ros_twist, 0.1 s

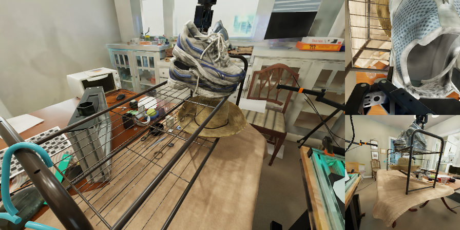R 627 -118 492, 8 4 -100, -5 100 4, 83. Camera 379 518 532, 45 -73 -52, -85 -52 -2

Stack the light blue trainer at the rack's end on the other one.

twist: {linear: {x: -0.009, y: -0.005, z: 0.086}, angular: {x: 0.01, y: -0.11, z: 0.05}}
gripper: {position: 0.083}
